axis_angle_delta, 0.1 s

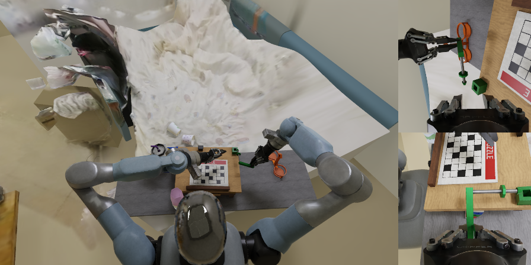R 392 -275 245, -15 47 -87, 98 -3 -19, 12. L 444 -132 293, 39 -75 -53, -8 55 -83, 37. Camera -92 0 1296, 56 -2 -83, -5 -100 -2

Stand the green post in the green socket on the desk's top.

right position: 3.5 3.5 0.3; rotation: 0.18 0.31 -0.93 11.7; gripper: 0.0
left position: 0.1 0.1 0.0; rotation: 0.64 -0.59 0.50 0.2; gripper: 3.6
